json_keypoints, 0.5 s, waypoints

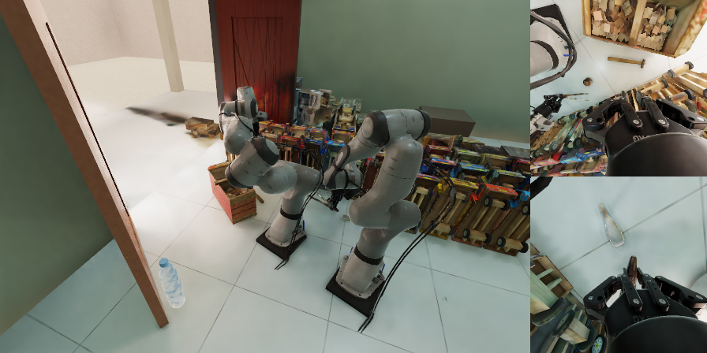R 249 83 59, 1 5 -100, -98 17 0, 25. L 108 539 345, 17 -5 -98, 17 99 -2, 30. Camera -813 -302 980, 63 53 -56, 65 -76 0
{"right": {"points": [248.5, 76.6, 178.8, 271.3, 78.8, 58.9, 227.0, 86.6, 59.1]}, "left": {"points": [87.4, 544.7, 463.2, 112.6, 563.5, 344.8, 104.1, 514.6, 345.6]}}

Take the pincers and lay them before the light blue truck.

{"right": {"points": [248.7, 76.8, 138.8, 259.4, 81.1, 19.0, 239.7, 84.6, 19.0]}, "left": {"points": [38.0, 611.9, 420.0, 45.0, 641.1, 301.2, 66.7, 596.4, 301.9]}}
